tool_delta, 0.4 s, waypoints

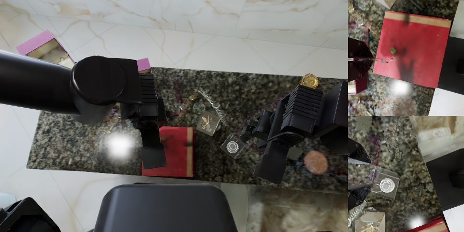R 230 635 117, 0 100 0, -91 0 41, 37. L -59 640 166, 0 100 7, -99 1 -17, 4. Camera 742, 0 96 29, 100 0 0

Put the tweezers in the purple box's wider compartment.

R500500500500500500499 L377509522497487488496
